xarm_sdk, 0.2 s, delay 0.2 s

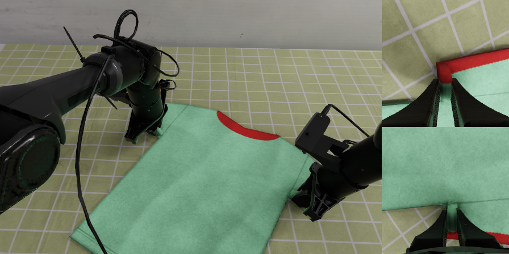R 323 -174 17, 21 31 -93, 80 -60 -2, 11. L 493 105 21, 26 -3 -96, 87 -43 25, 12. Camera 21 30 514, 69 -1 -72, -1 -100 1
right.set_servo_cartesian([323.2, -174.5, 17.2, -178.7, -22.2, 52.4])
right.set_gripper_position(97)
left.set_servo_cartesian([492.8, 104.5, 20.6, 165.4, -5.0, 64.7])
left.set_gripper_position(100)

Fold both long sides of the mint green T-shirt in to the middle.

right.set_servo_cartesian([323.3, -175.1, 17.1, -179.0, -22.1, 52.9])
right.set_gripper_position(0)
left.set_servo_cartesian([492.9, 104.4, 20.4, 165.4, -4.9, 64.7])
left.set_gripper_position(0)
